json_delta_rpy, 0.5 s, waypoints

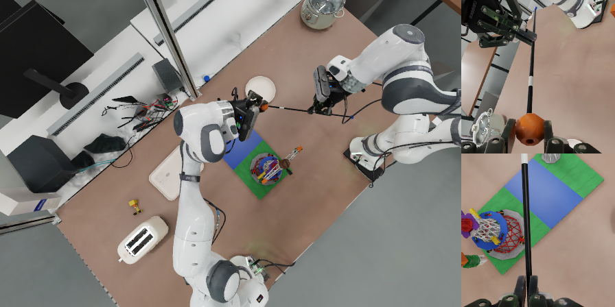R 392 -224 455, 4 30 -95, 73 -66 -17, 5. L 533 -71 496, -26 -81 -52, -34 59 -73, 28. Camera 409 205 1181, 10 -9 -99, -68 -74 0

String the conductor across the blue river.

{"right": {"position": {"x": 0.3, "y": 1.1, "z": 0.9}, "rotation": {"roll": -0.1, "pitch": -0.4, "yaw": 0.0}, "grip": 0.01}, "left": {"position": {"x": -10.9, "y": -12.6, "z": -1.7}, "rotation": {"roll": -0.1, "pitch": -0.9, "yaw": -0.6}, "grip": 0.00}}
